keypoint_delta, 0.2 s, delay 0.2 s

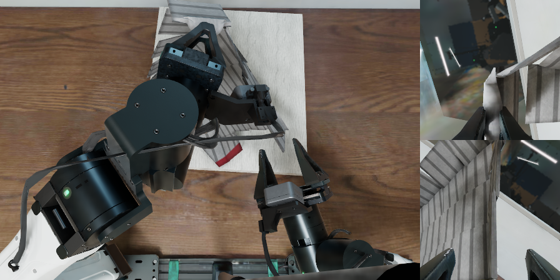R 115 531 164, -29 -16 94, 82 -55 15, 55. L -4 364 262, 25 12 96, -21 97 -6, 12. Camera 904, 1 95 33, 100 -1 0

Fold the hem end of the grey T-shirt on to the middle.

R492491521496494497487500498 L500500500503488500498511499
